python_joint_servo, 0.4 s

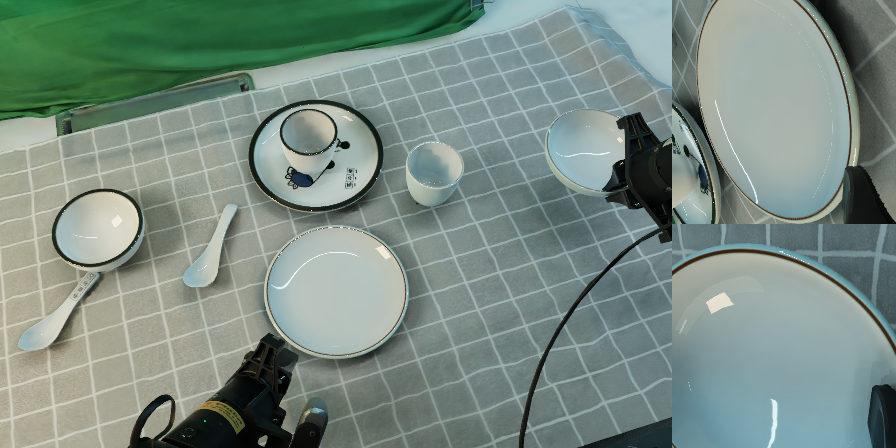R joints -26 91 -56 9 38 55, 320 -411 101, 34 1 -94, -94 -3 -34, 5. L joints -53 89 -27 -19 -16 103, 227 29 48, 51 -51 -69, -50 48 -72, 26. Camera 11 26 766, 47 -13 -88, -26 -97 0
right.servo_j([-0.456, 1.594, -0.978, 0.163, 0.667, 0.956])
right.gripper.move(0.005)
left.servo_j([-0.931, 1.556, -0.472, -0.335, -0.281, 1.797])
left.gripper.move(0.026)

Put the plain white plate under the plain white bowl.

right.gripper.move(0.000)
left.servo_j([-0.908, 1.777, -0.572, -0.168, -0.418, 1.659])
left.gripper.move(0.025)
